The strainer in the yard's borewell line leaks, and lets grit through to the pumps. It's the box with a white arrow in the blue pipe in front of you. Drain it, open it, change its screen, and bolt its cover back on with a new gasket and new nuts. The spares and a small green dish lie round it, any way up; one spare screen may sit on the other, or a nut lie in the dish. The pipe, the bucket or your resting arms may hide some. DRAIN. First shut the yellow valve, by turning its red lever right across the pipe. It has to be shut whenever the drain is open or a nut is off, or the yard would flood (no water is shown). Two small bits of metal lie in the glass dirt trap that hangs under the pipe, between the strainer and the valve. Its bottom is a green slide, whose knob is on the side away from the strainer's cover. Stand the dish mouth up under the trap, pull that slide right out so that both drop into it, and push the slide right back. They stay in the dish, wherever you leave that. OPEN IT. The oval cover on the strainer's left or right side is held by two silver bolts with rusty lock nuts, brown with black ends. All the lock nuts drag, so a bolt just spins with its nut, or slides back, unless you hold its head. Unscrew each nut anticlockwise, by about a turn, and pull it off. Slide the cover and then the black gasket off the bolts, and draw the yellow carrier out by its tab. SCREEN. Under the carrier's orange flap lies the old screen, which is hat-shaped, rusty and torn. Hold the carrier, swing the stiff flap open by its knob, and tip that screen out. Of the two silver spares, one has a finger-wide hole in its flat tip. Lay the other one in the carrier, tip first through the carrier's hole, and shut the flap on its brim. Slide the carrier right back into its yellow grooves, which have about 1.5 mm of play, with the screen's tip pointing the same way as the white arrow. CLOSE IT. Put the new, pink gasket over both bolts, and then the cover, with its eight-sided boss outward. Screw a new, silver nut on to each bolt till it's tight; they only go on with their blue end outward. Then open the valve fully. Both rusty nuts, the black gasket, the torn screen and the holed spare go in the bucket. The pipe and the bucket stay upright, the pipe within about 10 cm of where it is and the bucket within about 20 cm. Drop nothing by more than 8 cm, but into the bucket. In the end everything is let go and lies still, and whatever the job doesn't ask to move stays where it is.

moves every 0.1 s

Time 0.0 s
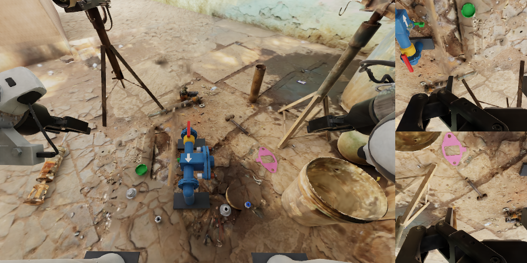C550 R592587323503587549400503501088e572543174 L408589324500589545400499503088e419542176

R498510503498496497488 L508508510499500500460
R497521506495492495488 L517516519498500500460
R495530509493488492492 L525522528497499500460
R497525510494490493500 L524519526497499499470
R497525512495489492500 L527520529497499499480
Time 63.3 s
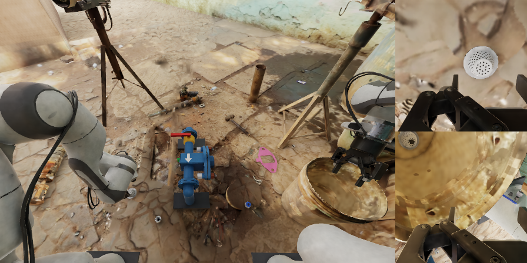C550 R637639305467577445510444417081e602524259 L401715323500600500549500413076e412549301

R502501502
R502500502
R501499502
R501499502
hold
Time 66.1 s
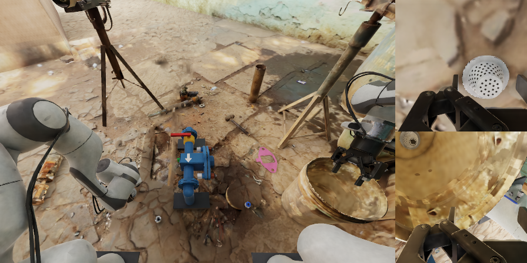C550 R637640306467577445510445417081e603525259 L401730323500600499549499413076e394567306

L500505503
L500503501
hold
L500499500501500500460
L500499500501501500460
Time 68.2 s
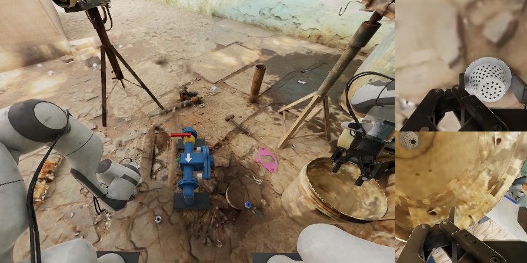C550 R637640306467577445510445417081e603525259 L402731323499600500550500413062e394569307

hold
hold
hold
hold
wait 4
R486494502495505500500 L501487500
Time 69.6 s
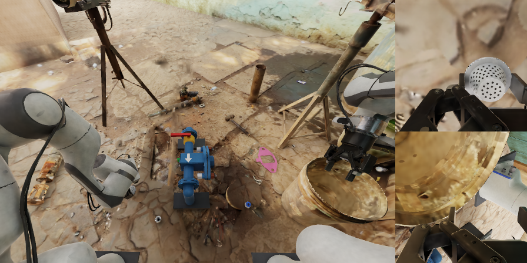C550 R625633306460568438500433426081e602525261 L404721324504600500549498413062e401556302

R461489513490514504500 L518458501500501492490e543450474
R461489513490514504500 L528460501500500489490
R460488513489514504500 L531463500500499486490
R458489513489514504500 L533464501500498485490
R457490514488514504500 L534464502500498484490
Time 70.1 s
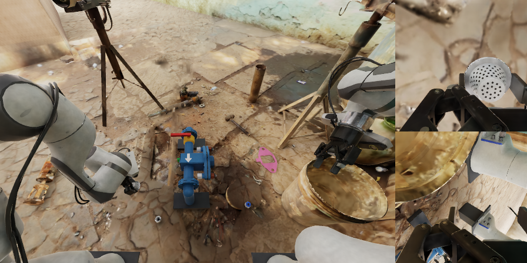C550 R612629309450559436491423436081e602526264 L414709324519598499547490412062e412541294

R458491514489514504500 L533466503500498485490
R457492514489514504500 L533466504500499484490
R457492514488515504500 L533466504500499484490
R458493513488515504500 L532467504500499484490
R457494512488515504500 L532467505501499484490
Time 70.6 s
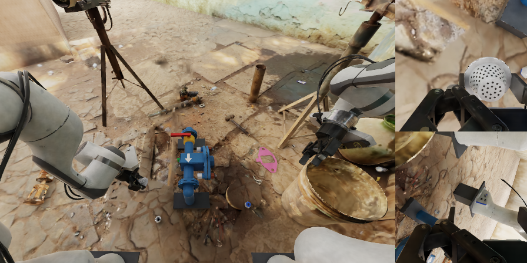C550 R596625313437546438484414452081e602527266 L430696325543590499544478413062e413532284

R456495511488515504500 L533467506501499484490
R456496510488514504500 L533468507501499484490
R455498509488514504500 L534468508501498484490
R454498509488514503500 L535468509501498484490
R455499508488515503500 L535468510501497484490
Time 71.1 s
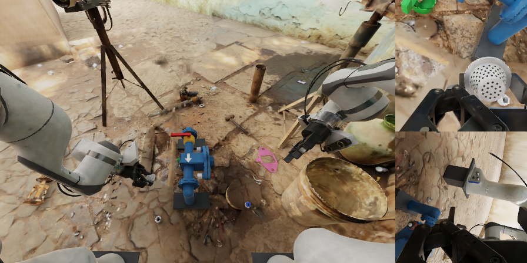C550 R581623317426534442480407470081e602528268 L444684325562579497537468413062e413528277

R455501509488515503500 L536468511501497483490
R455503510488516502500 L537468511501497483490
R456506511488516501500 L536469512501497483490
R455508511488516501500 L536468514502497483490
R455509511488516501500 L536468516502497483490
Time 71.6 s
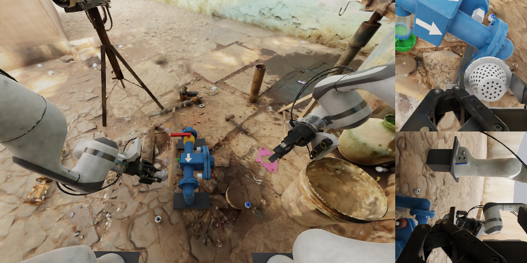C550 R565622320417523449481403489081e601528269 L459672325578563496529458414062e414526274

R456510511489516501500 L535469517503497483490
R456511511489516501500 L535469519503497483490
R456512512488516500500 L536468519504497482490
R457512511488516500500 L535469520504497483490
R456513511488516500500 L536469520504497482490
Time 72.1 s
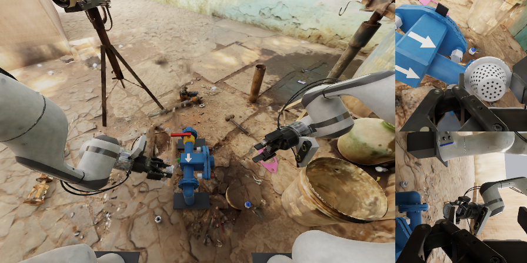C550 R550624323409513460483402506081e599528271 L473660325590544496520452414062e414525273

R456515511487516500500 L536469520503497482490
R458516510487516500500 L536471520503497482490
R459518510487516500500 L536472521503497482490
R459519510487516500500 L537473522503497481490
R460519510487516500500 L536474522503497481490
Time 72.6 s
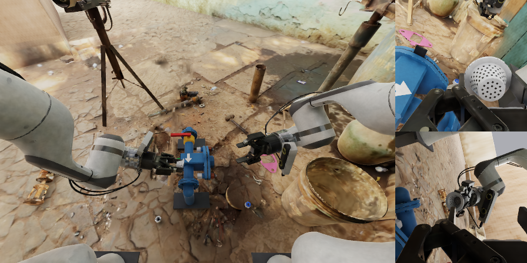C550 R535628327404506474488404524081e597529273 L487648326597523496509449414062e415526274

R460521510486516500500 L537474522503496481490
R462521510486516500500 L536475523503496481490
R466521509487515499500 L534477522503496483490
R474518507490512499500 L526483522502496486490
R478516506491510499500 L516491521502496491490
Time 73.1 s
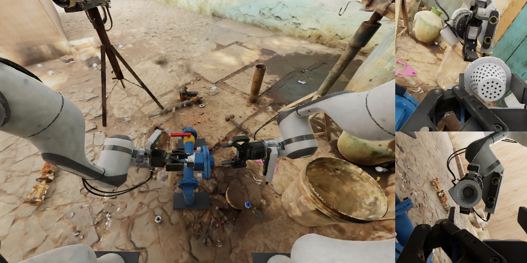C550 R522632329401501486494408538081e595530276 L498638327600505496499448415062e414528278

R481515507492510499500 L508498521503496494490
R482514507492509498500 L504501520503496496490
R484514505493508498500 L503501519503496497490
R486513504493507498500 L502501519503496498490
R488512503494507498500 L502501519503496498490
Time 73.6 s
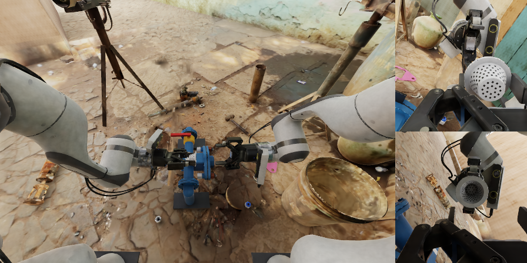C550 R516635331400499494498411545081e595531278 L500637329600501497498449414062e414530280

R489511503494507498500 L502502515502497498490
R490511503494507498500 L502502510
R490511503494506498500 L501503505
R492511502495505497500 L501502502
R495510502496504497500
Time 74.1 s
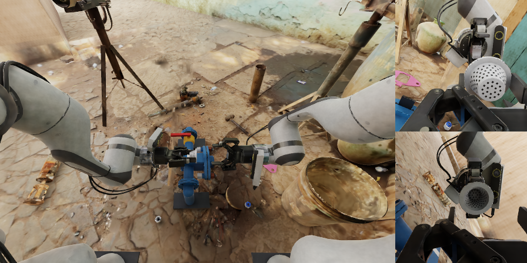C550 R513636332400498497500412548081e594532279 L500638332600499499499450413062e413532283

R497508501497504497500
R498508501498504497500
R499508501498504497500
R499508500498503497500
R499505499498503498500
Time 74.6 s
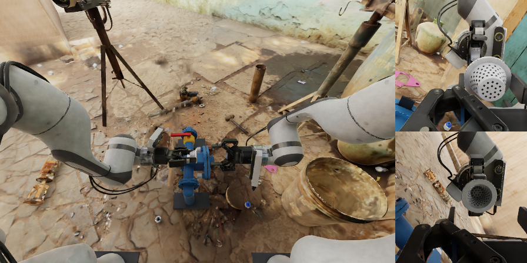C550 R512638332400500500500413549081e594532279 L500638332600499499499450413062e413532283

R500503499
hold
R502499500
R502498501
R502498501
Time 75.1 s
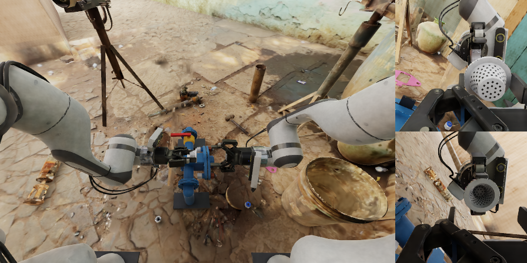C550 R512639332400500501500414551081e594532279 L500638332600499499499450413062e413532283

R501498500
hold
hold
L500500498
hold
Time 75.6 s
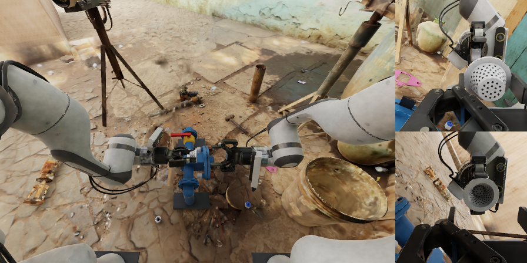C550 R512638332400501501500413550081e594531279 L500638332600500499499450413062e413531282

hold
hold
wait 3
R488499499
R478499498
R471499497
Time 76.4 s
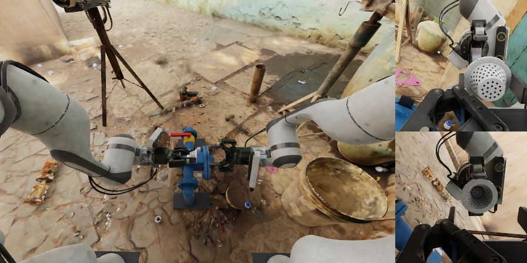C550 R509638332400500502501414551081e593531278 L500638332600500499499450413062e413531282

R476501496
R478502497
R482503498
R483503500
R487503499
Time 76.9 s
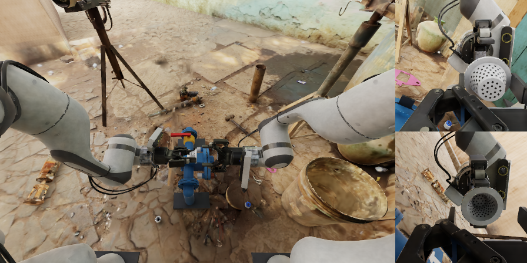C550 R502637331400500502501414552081e591531279 L500638332600500499500450413062e413531282

R488503499
R489503500
R488503500
R487503500
R486503500
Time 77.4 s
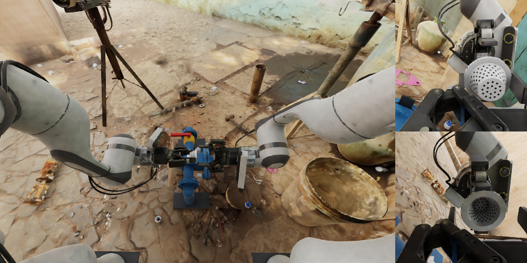C550 R499637331400500502501415552081e589531279 L500638332600500499500450413062e413531282

R489503500
R492504501
R495504501
R496503502
R496503502
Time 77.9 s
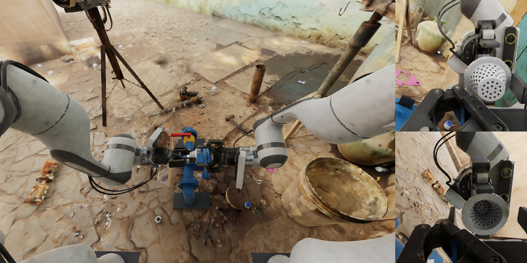C550 R497637331400501502500415552081e589531280 L500638332600500499500450413062e413531282

R496503502
R496503502
R497502502502499500460
R499502502501499500460
R500502502500500500460
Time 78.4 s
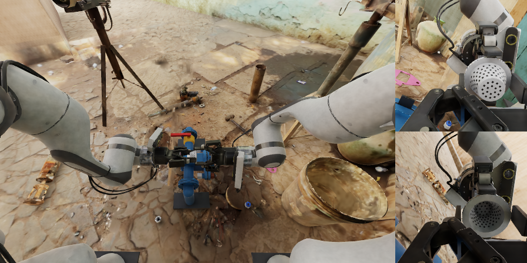C550 R496638331400501501499413550065e588531280 L500638332600500499500450413062e413531282

R501502502500500501460
R501501501500500501460
R501501501500500501460
R501500501500500501460
hold
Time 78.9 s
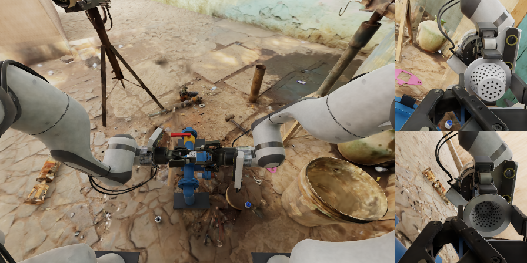C550 R496638331400501501499413550062e588531280 L500638332600501500500450413062e413531282

hold
R502499501
R502499501 L500498499
R502499501 L500498499
R502499501 L500498499
L500498499
hold
hold
hold
L499499498
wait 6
L499500499500500500516
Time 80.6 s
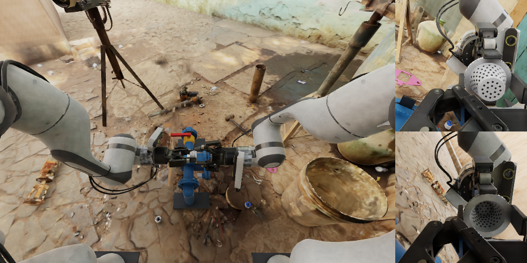C550 R496638331400500501500413550062e588532281 L500638332600500500500450413062e413531282

L499500499500500500516
L499500499500500500516
L499502500500500501510
R499501497 L498505501
R496501494 L498505503
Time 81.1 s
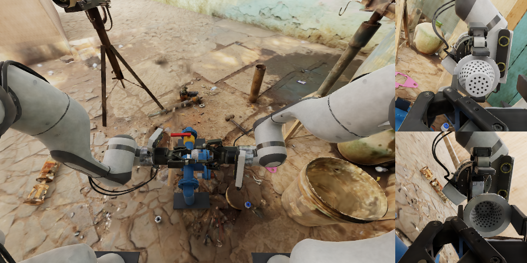C550 R498638333400500502501413549062e589532281 L500637331600498499498449414078e413531282

R494500492 L498504504
R494500493 L499504503
R495500493 L499504503
R496500495 L500503502
R498500496 L501502502
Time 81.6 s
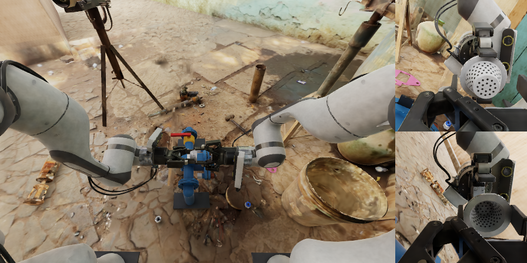C550 R496638331400500501501413550062e589532281 L500638332600500500500450414078e413531282

R500501498
L494501501
L487500501
R514499501501499497490 L479500501
R527499501501499495490 L475499502
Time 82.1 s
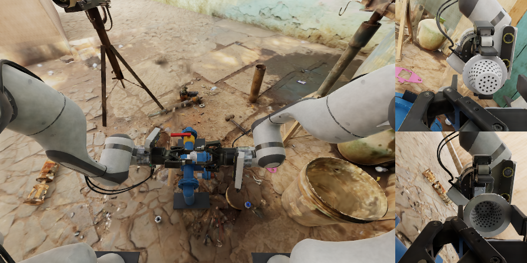C550 R496638331400501500500413550062e589532281 L497639332600502499500450413078e412531281

R512499505502498490490 L467497502
R492498508503498486490 L461495501499499497500
R473496507504496484490 L459494501499498497500
R459495506504495483490 L457493504498495497500
R453494509504496483490 L456493506498493497500
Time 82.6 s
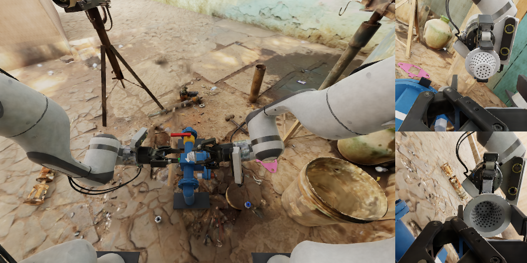C550 R493640332402518495481413545062e583528276 L481640334600503503504451413078e407530280

R453494511504497484490 L455492506498491497500
R466494511503499489490 L467492502498493497500
R467494512503500490490 L467492502498492497500
R467496514503501489490 L465492504499491497500
R461497514503500487490 L459492506499490496500
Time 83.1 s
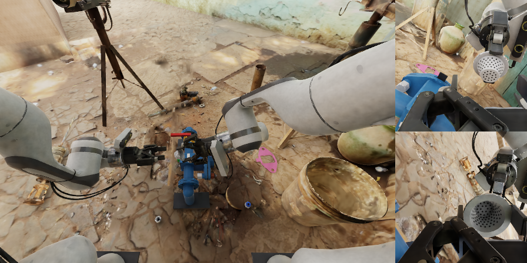C550 R479640334407537491463416539062e574525272 L466640338599503514514451414078e402530277

R467496511502500490490 L467493504499492496500
R467499509502499490490 L465493504499491496500
R469504509503498488490 L464494505500490497500
R468508511503497487490 L459493506500489497500
R472507509502498490490 L468493504500491497500
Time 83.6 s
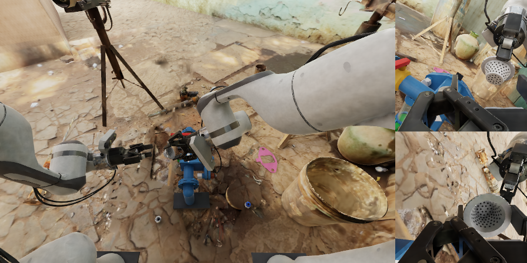C550 R467641336415552491448421533062e568525271 L451640342596503526524450417078e398529274

R473513509501498490490 L466493504500491496500
R475521509501498489490 L465493505500490496500
R474528510501497488490 L460493507500489497500
R478525510501498491490 L467493506501491497500
R479529510501498490490 L465493508501491497500
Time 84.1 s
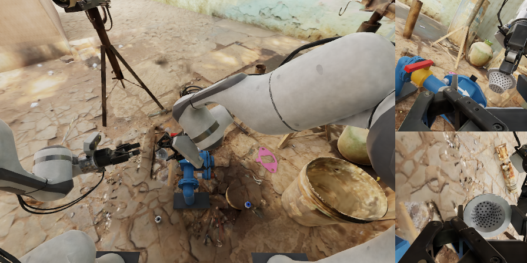C550 R459646336425565490435429527062e563528275 L437640345592504538535450420078e395529272

R481534511501498489490 L463493510501490496500
R481539511501497487490 L458493512501489496500
R483533509500498490490 L466494511501490496500
R483536508501498490490 L464494512500490496500
R485540509501498488490 L462495514500489495500
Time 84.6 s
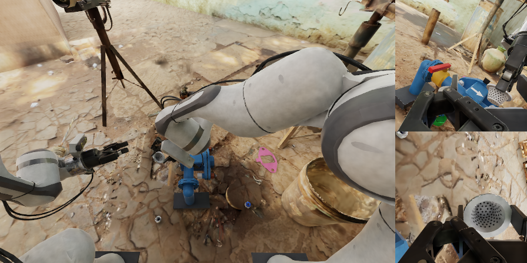C550 R453656338436576490424439522062e556533280 L423639347588504548544451424078e392529269

R485546509502498486490 L456495517501487495500
R487539508501499489490 L464495515501489495500
R487542507502499489490 L463496516501488495500
R489545507502498488490 L460497517501488495500
R489550508502497486490 L455498519501486494500
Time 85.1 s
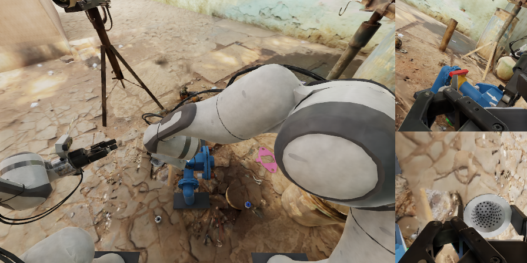C550 R449668338449586491414451516062e546539283 L409638351581504559553452430078e389529267

R491543507502498488490 L463499516501489494500
R490545507502498488490 L461500516501488494500
R491548507502498487490 L459501517501488495500e488510509
R491552508503497485490 L453500519501487495500e487511509
R492545506501498487490 L463501516501489495500
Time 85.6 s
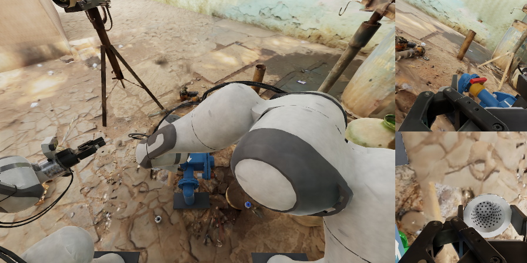C550 R445680340463593494407464511062e535547283 L393638354572504569562452438078e387530267

R492549505501497486490 L477501513501493495500
R492552505501496484490 L490502510501496495500
R493555507501496482490 L496502508501497495500
R492559507502496481490 L497501507501497495500
R491562507502496480490 L498501507501498495500
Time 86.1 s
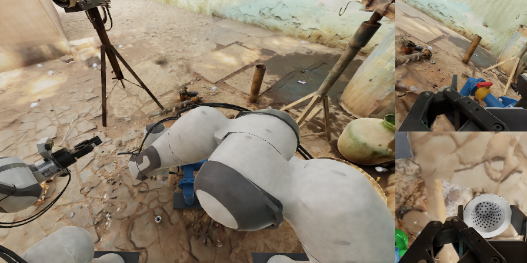C550 R441694340480598497402480506062e522558281 L390637356570503572563451440078e385531268

R492562507503496480490 L498502505501498496500
R494564508502496483490 L498502504
R496562508502497486490 L498501502
R500555508501497488490
R504549508501498491490
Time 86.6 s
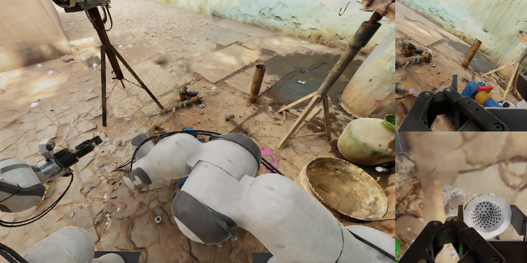C550 R437710340494600499400494502062e512574279 L389638357569500573563449441078e384533269

R506542507500499493490
R507536506500499494490
R508531504499499495490
R509527502499500495490
R509523501499500495490
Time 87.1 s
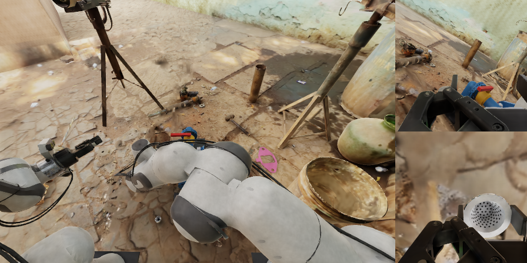C550 R436720342496600500400496501062e510583280 L389638357569500573563449441078e384533269

R510522501499500495490
R510522501499499495490
R511523500499499495490
R511523500499499495490
R511520500499499495490
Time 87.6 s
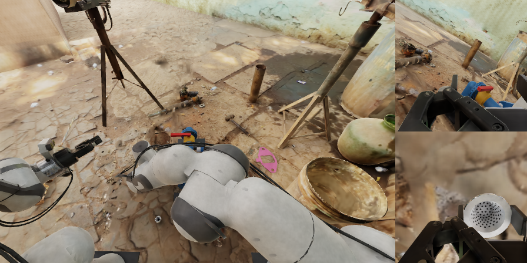C550 R435723342496600501400496501062e509586281 L389638357569500573563449441078e384533269

R511517500499499495490
R511515500499500495490
R512513500499500495490
R512513499499500495490 L502501499
R512513499498499495490 L502501499
